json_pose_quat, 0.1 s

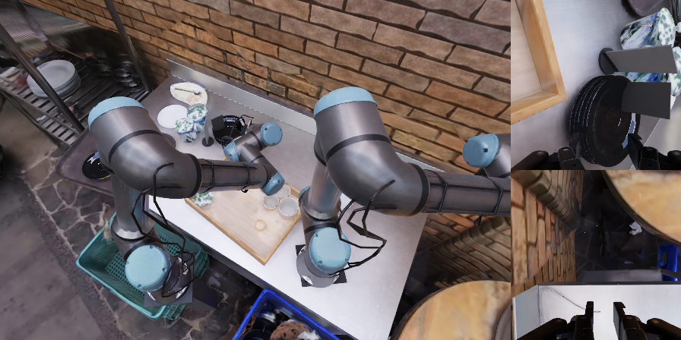R 124 -724 203, 0 0 -100, -79 61 0, 24. L 546 -24 88, 61 35 -71, 62 35 71, 55. Camera -188 -47 1000, 51 -3 -86, -9 -100 -2
{"right": {"position": [0.124, -0.724, 0.203], "rotation": [0.001, 0.439, -0.899, 0.001], "gripper": 0.024}, "left": {"position": [0.546, -0.024, 0.088], "rotation": [0.191, 0.465, 0.798, 0.332], "gripper": 0.055}}

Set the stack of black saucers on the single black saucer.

{"right": {"rotation": [0.001, 0.439, -0.898, 0.000]}, "left": {"position": [0.548, -0.024, 0.085], "rotation": [0.192, 0.464, 0.799, 0.332]}}
